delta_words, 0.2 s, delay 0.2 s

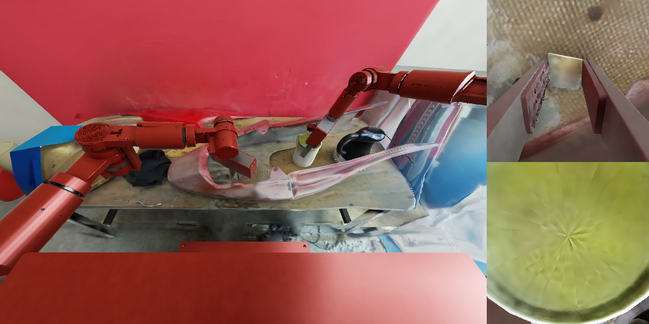R 275 521 476, -13 99 10, 64 0 77, 91. L -30 568 368, 7 99 14, 87 1 -50, 25. Base. Camera 605, 0 79 61, 100 0 0

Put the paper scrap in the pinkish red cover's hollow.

R left 2 down 1 away 2 tipaway 0 open 3 L down 3 away 1 tipaway 0 open 17 B500500500
